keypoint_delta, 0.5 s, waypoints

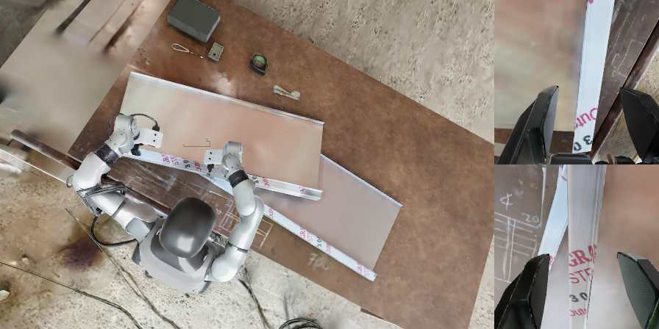R 151 1217 263, 6 99 -13, 18 12 98, 51. L -156 1200 325, 13 98 -12, -13 -10 -99, 50. Camera 1363, 17 96 22, 99 -17 0

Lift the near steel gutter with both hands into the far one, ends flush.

R500500500501501505499500496 L513502500485500499490502489
